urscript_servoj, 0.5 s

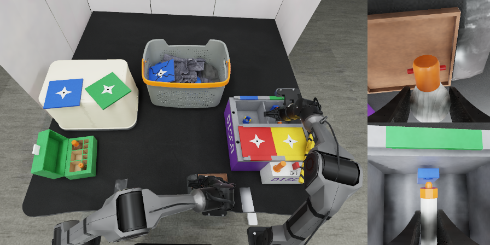R joints -15 112 -83 2 36 -16, 469 -418 109, 45 -8 -89, 0 -100 9, 15. L joints -75 132 -99 30 62 92, 204 -114 50, 42 6 -90, 5 100 8, 37. Camera -4 -7 857, 50 -2 -87, 1 -100 2
servoj([-0.2616, 1.9591, -1.4414, 0.0304, 0.6359, -0.2840]) # right
rq_move(218) # right
servoj([-1.3008, 2.2980, -1.7218, 0.5177, 1.0815, 1.6076]) # left
rq_move(160) # left

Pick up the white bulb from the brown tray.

servoj([-0.2297, 2.1000, -1.7133, -0.0645, 0.9685, -0.2109]) # right
rq_move(255) # right
rq_move(180) # left
